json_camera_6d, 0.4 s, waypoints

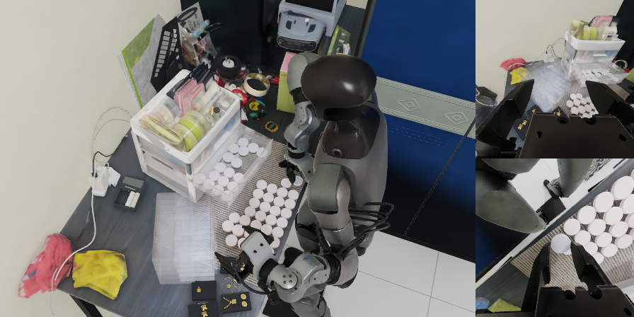R 169 57 1413, 9 70 71, -87 40 -28, 28. L -11 186 1102, -68 -43 60, 71 -61 36, 82. Camera 1239, 0 -58 -82
{"right": {"position": [0.169, 0.057, 1.413], "rotation": [0.477, 0.599, -0.644, -0.875, 0.397, -0.278], "gripper": 0.028}, "left": {"position": [-0.011, 0.186, 1.102], "rotation": [-0.204, -0.669, -0.715, 0.707, -0.606, 0.365], "gripper": 0.082}}

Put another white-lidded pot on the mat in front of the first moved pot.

{"right": {"position": [0.174, 0.058, 1.418], "rotation": [0.477, 0.599, -0.643, -0.874, 0.403, -0.274], "gripper": 0.018}, "left": {"position": [-0.011, 0.186, 1.102], "rotation": [-0.204, -0.669, -0.714, 0.708, -0.605, 0.365], "gripper": 0.082}}
